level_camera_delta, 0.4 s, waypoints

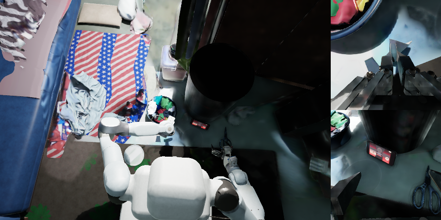R 389 1351 213, -16 59 79, 98 0 20, 101. L 37 1462 315, 6 99 13, 90 0 -43, 9. Camera 1570, 1 95 32, 100 -1 0

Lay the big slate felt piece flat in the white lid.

L465498458500454500491
